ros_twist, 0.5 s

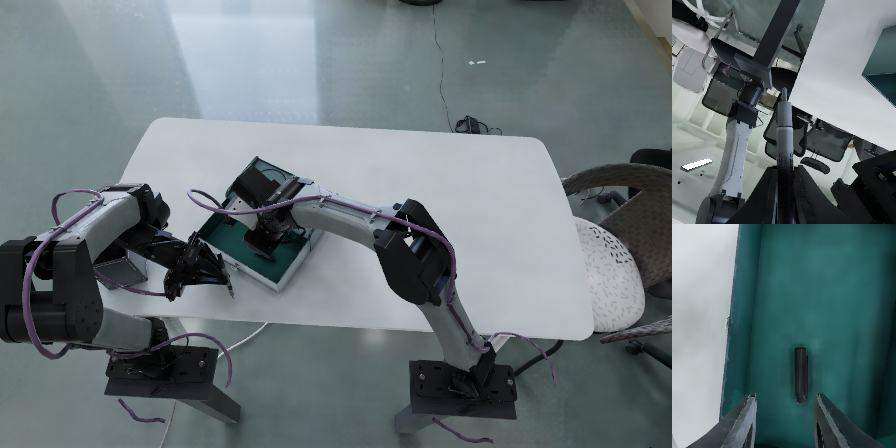R 256 138 102, 10 38 -92, 93 -37 -6, 30. L 139 183 171, -20 -84 -50, 91 3 -42, 8. Camera -171 -38 918, 51 1 -86, 5 -100 2

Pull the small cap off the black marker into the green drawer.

right_twist: {linear: {x: -0.113, y: -0.005, z: 0.203}, angular: {x: 0.73, y: 0.45, z: 0.42}}
right_gripper: {position: 0.030}
left_twist: {linear: {x: -0.001, y: -0.001, z: 0.000}, angular: {x: 0.00, y: 0.00, z: 0.01}}
left_gripper: {position: 0.000}
